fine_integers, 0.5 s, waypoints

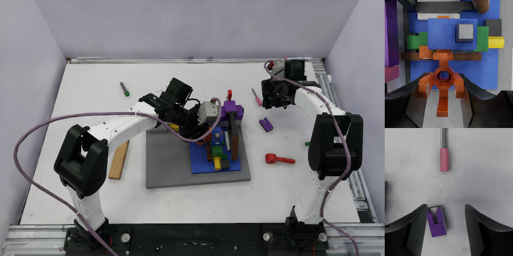R 468 -286 87, 59 17 -79, 25 -97 -2, 50. L 312 -19 125, 5 -72 -69, -100 -6 -1, 40. Camera -168 9 954, 52 0 -86, -1 -100 0
46844,-28608,8712,-28513,-3532,-9833,4950,31217,-1882,12534,18058,-17047,7772,3977

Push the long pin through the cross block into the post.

51004,-27282,8235,-28382,-3422,-10514,5049,31169,-1877,12527,18079,-17014,7769,0
